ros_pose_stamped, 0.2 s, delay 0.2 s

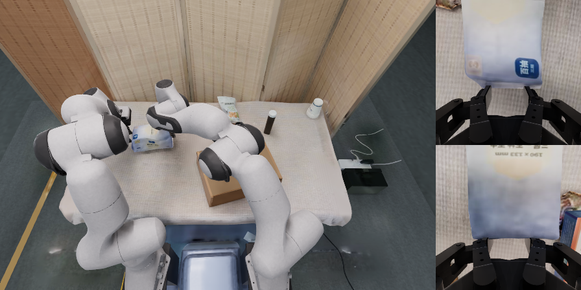R 603 193 107, -1 2 -100, 99 13 0, 45. L 571 418 106, 4 -19 -98, -99 -15 -1, 45. Camera -157 -24 1125, 55 -2 -83, 0 -100 2
right_pose: {position: {x: 0.6034, y: 0.1928, z: 0.1072}, orientation: {x: -0.658, y: -0.753, z: -0.007, w: 0.011}}
right_gripper: {position: 0.0449}
left_pose: {position: {x: 0.5707, y: 0.4181, z: 0.1057}, orientation: {x: 0.754, y: -0.649, z: 0.080, w: 0.060}}
left_gripper: {position: 0.0451}

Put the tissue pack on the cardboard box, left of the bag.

right_pose: {position: {x: 0.5921, y: 0.1995, z: 0.1803}, orientation: {x: -0.664, y: -0.747, z: -0.017, w: 0.019}}
right_gripper: {position: 0.0450}
left_pose: {position: {x: 0.5688, y: 0.4044, z: 0.1793}, orientation: {x: 0.746, y: -0.659, z: 0.072, w: 0.067}}
left_gripper: {position: 0.0450}
